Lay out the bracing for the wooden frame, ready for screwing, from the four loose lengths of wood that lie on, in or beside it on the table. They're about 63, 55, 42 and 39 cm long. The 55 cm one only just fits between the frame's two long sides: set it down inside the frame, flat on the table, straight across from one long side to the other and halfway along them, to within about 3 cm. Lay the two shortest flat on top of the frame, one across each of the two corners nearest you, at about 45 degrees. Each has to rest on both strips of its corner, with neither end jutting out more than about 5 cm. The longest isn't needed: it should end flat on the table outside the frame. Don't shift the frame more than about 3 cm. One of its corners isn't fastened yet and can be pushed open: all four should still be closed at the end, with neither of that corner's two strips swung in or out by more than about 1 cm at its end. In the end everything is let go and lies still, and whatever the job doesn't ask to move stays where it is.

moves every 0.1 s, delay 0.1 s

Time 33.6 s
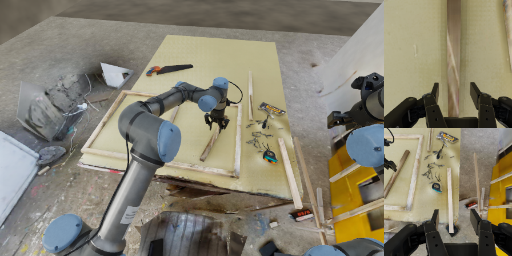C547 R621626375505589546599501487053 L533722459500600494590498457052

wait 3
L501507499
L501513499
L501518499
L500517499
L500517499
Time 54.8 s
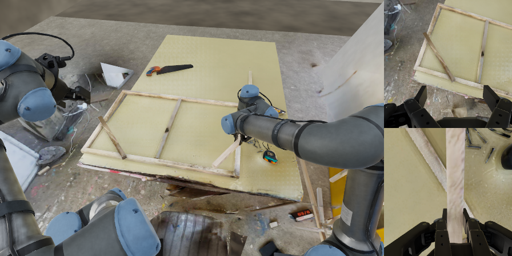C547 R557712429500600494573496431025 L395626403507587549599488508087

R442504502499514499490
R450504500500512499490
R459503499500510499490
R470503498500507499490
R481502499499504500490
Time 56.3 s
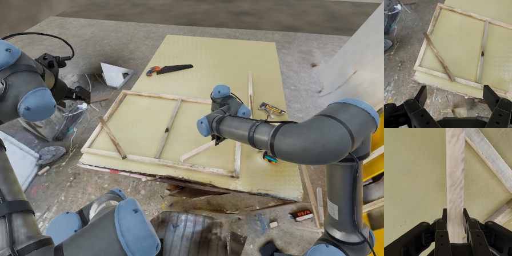C547 R530714429499600493556494417025 L395626403507587549599488508087

R500512500
R500517499
R500517499
R500517499
R500517500
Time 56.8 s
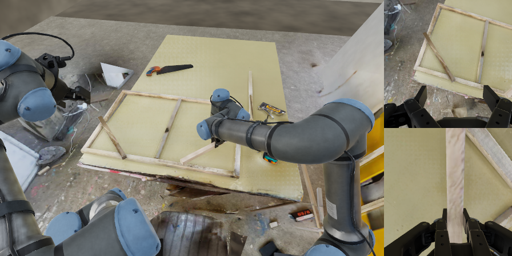C547 R530719429499600493556494417025 L395626403507587549599488508087

R500517499500501499490
R500516499
R501513499
R501510500
R501505500500500500528
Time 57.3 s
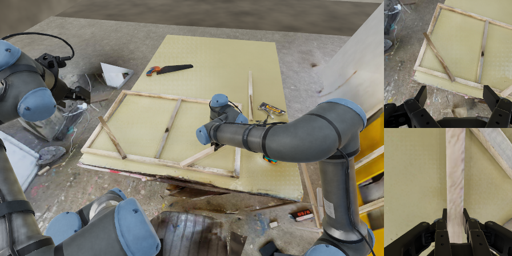C547 R530726429500600493555494417025 L395626403507587549599488508087

R501502500500500500528
R501500500500500500528
R501500500500500500519
R500500500500500500506
hold
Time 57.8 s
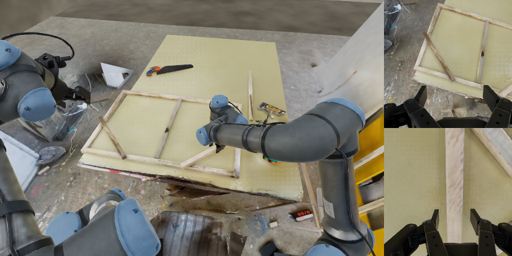C547 R530727429500600493555494417053 L395626403507587549599488508087

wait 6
R500493500
R500487501
R500482502
R500482502
R500487501
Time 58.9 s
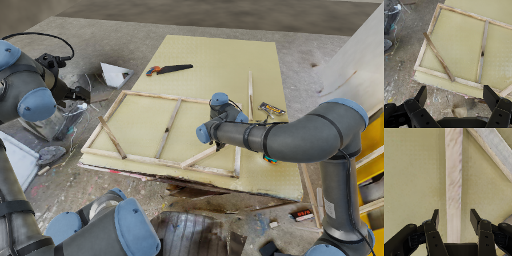C547 R530723429500600493555494417053 L395626403507587549599488508087

R500487501501500500536
R500486502501500500536
R500482502501500500535
R500482502500499500522
R500487501500499500510
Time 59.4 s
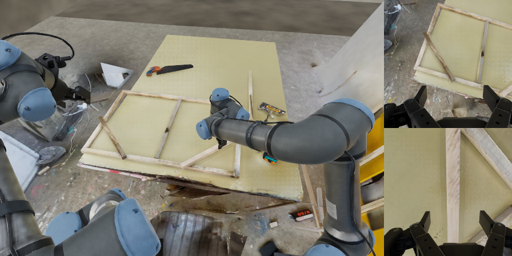C547 R530717430501600493555494417083 L395626403507587549599488508087

R500492501
R500497501
hold
hold
hold
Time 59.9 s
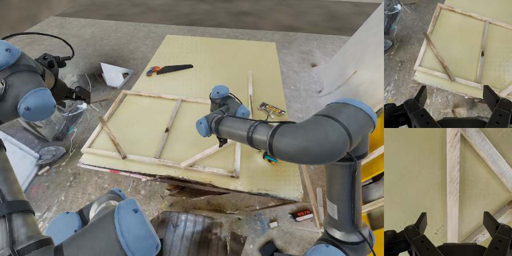C547 R530714430501600493556494417088 L395626403507587549599488508087

hold
R502487494
R507454479
R516414456
R526389435
R534388424
R536407427
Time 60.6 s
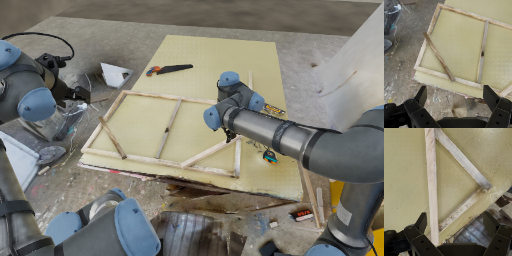C547 R536685413501600493556494417088 L395626403507587549599488508087

R527439447
R514473474
R503494493
hold
hold
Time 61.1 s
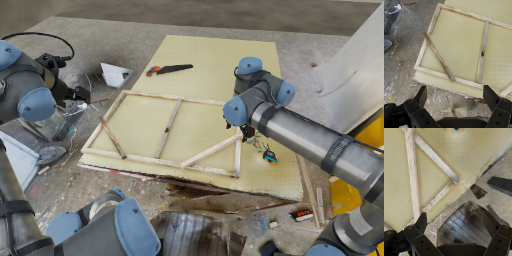C547 R545664397500600494556494417088 L395626403507587549599488508087

hold
hold
hold
hold
hold
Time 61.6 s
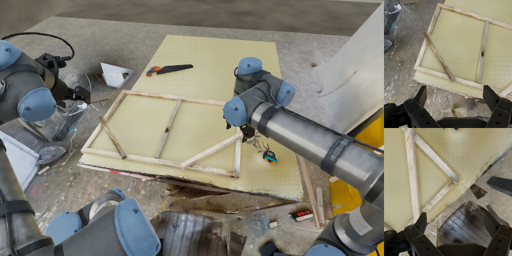C547 R545664397500600493556494417088 L395626403507587549599488508087

hold
hold
hold
hold
hold
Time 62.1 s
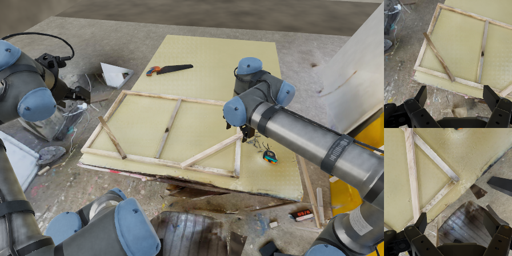C547 R545664397500600493556494417088 L395626403507587549599488508087

done
